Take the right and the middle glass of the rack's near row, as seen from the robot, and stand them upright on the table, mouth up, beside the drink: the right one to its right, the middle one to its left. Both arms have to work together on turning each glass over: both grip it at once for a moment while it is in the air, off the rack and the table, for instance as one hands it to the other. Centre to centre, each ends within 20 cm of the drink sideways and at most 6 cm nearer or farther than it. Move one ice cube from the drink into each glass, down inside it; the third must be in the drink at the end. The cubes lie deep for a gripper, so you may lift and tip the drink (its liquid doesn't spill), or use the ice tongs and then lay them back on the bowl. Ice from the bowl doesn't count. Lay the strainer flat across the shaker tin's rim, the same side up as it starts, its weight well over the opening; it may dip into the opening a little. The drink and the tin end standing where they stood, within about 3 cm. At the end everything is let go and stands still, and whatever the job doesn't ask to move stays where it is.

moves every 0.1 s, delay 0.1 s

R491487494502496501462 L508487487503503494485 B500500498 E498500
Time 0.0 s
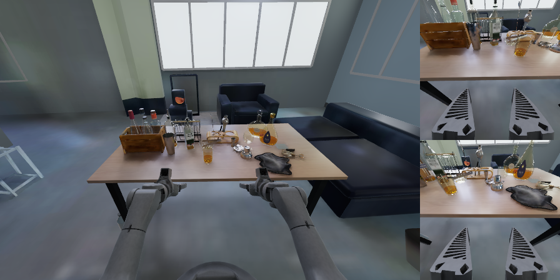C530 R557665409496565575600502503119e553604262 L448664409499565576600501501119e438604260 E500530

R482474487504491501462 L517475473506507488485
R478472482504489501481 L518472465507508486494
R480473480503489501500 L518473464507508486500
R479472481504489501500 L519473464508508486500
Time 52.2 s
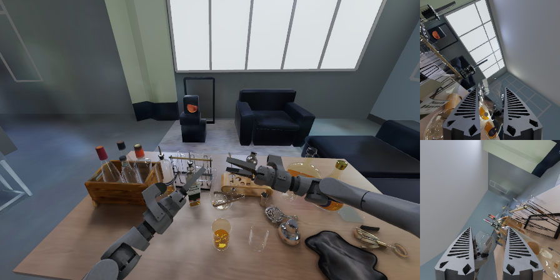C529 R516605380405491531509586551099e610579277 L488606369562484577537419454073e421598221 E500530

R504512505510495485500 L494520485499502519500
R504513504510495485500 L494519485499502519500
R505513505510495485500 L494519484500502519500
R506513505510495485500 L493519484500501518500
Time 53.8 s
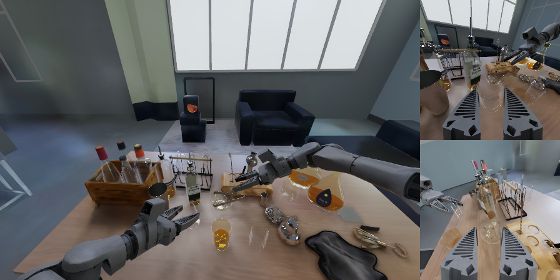C529 R527636381418556507524522595070e608569292 L477637347548551571586489450073e398578210 E500530

R510517501511489489490 L497524490500502511500
R509515501511489490490 L497527495500501507500
R507513501509491491492 L498525499
R505509501507493493500 L498518503
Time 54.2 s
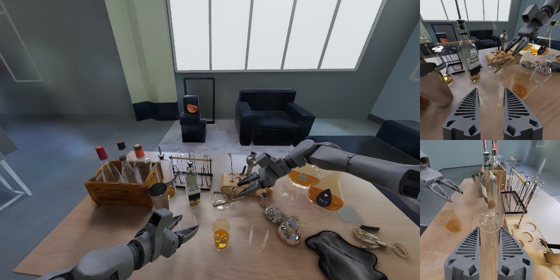C529 R532644380426567505512506599054e607569294 L476647343543558569585500448073e397577212 E500530

R501502502504496497500 L498514503
R499498502 L499512503
Re504493501 L500510502
Re504493501 L500507502
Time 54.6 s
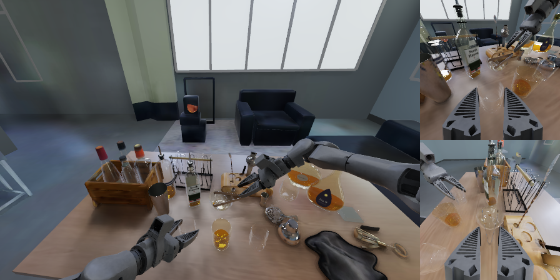C529 R532647380429570504507502600052e607568294 L476654343542558570586500448073e397578213 E500530

R501494506 L500504502
R501496504 L501503502
L501503502
L501503502
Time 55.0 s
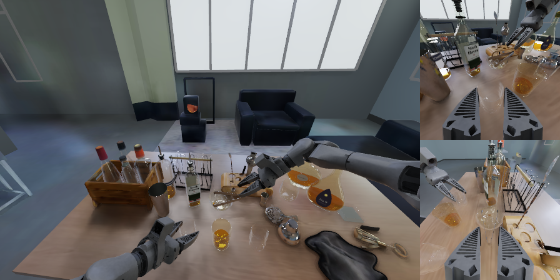C529 R532645381429570505507500600052e608567295 L476657343542558570586500448073e398579214 E500530

L500503502
L501502502
L500503501
L500502500501500500520
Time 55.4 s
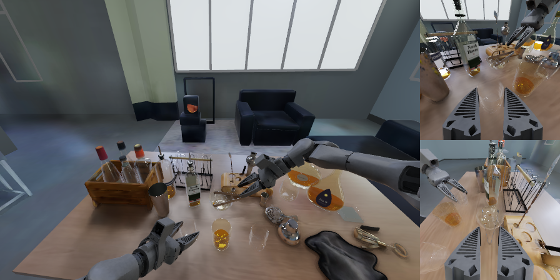C529 R533646380429570505507500600052e608567295 L476658344542557570586500448073e398580214 E500530

L499502499500500501520
L500501499500500501512
hold
hold
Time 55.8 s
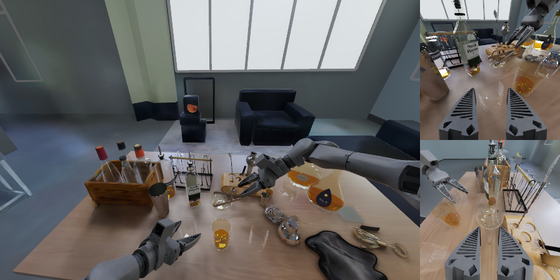C529 R533646381429570505507500600052e608567295 L476659343542558570586500448091e398580214 E500530

hold
hold
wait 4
R495509500 L495492492
R490518501500501500500 L491484485
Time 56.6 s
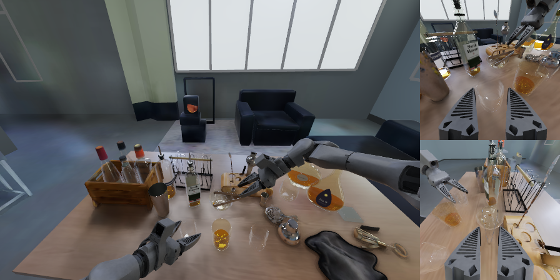C529 R532646381429570505507500600052e608567295 L475658343542557570586501448091e398579213 E500530

R488522498 L490482480
R489522497 L492483477
R491519497 L492483477
R492516497 L492482477
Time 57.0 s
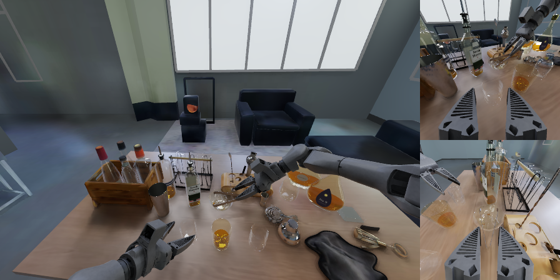C529 R529653382429570506508500600052e604570296 L470650337541558571586503449091e396572206 E500530

R494514497 L497489485
R495512498 L502497493
R497508497500500499467 L502498499
R499505497500500499467 L502498500
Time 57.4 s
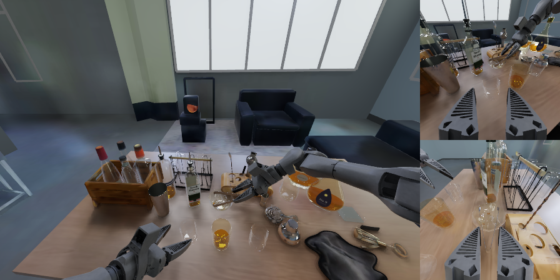C529 R526657382429570506508500600043e602572296 L468647332541558570586502448091e395566202 E500530

R501504497499500500486 L502498500
R501504497 L502498500
R499502497
R499502497
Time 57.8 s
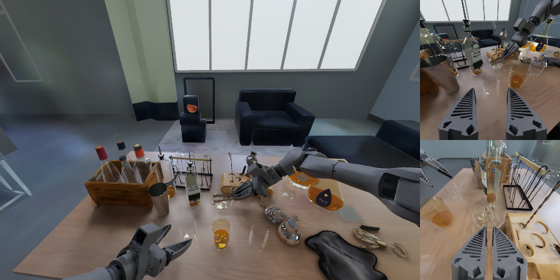C529 R527658382429570506509500600018e602572296 L469647332542558570586501448091e395566202 E500530

R499501498
hold
hold
R500492500
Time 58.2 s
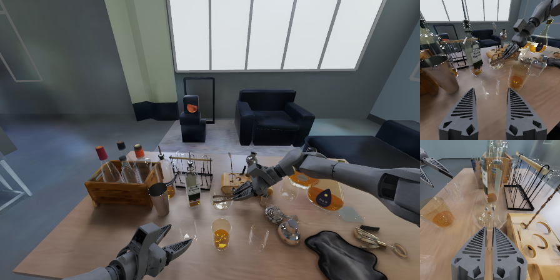C529 R526658381429570506508500600019e602572296 L469647332542558570586501448091e395566202 E500530

R501486500
R501482502
R501487504
R500489504
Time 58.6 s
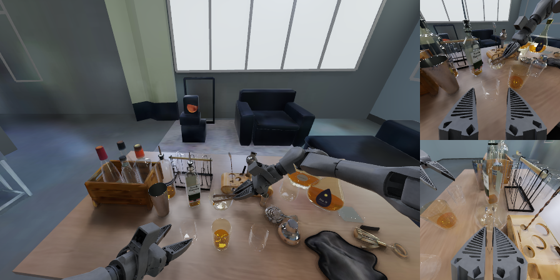C529 R526655380429570505508501600019e604571295 L469647332542558570586501448091e395566202 E500530

R500488503
R500487503
R500489503
R500490504
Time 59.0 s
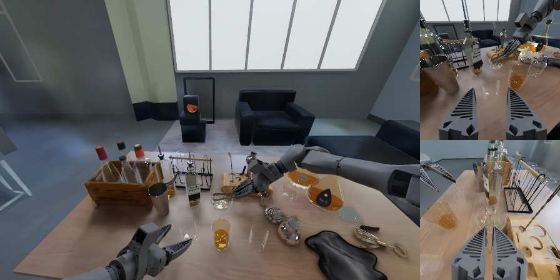C529 R526652380429571505508501600019e605570295 L469647332542558570586501448091e395566202 E500530

R500491504
R500491503
R499490503
R500492503
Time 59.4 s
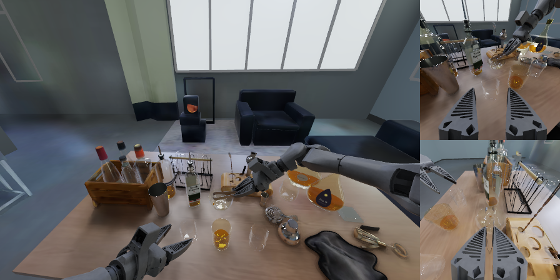C529 R526650380429571505508501600019e606569295 L469647332542558570586501448091e395566202 E500530

R500494504
R500495503
R499496503
R499496503
R499496503
R500496503
